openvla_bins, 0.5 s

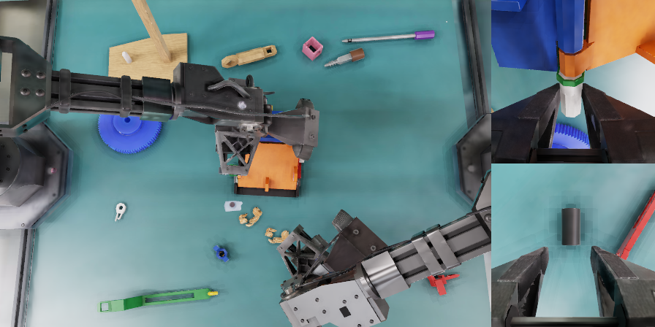R 151 156 732, 38 -15 91, 71 68 -19, 32. L -29 -50 756, -18 10 98, -6 99 -11, 13. Camera 792, -5 -22 -97

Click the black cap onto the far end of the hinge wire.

132 126 138 128 128 128 110 128 128 128 128 128 128 0
